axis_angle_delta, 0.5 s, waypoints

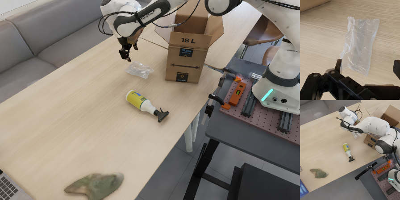R 717 69 157, -18 -26 -95, -11 96 -25, 84. Camera 161 834 848, 33 -57 -75, -86 -51 1

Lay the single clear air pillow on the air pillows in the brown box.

position: 1.0 0.7 -3.0; rotation: -0.42 -0.37 0.83 3.8; gripper: 8.4
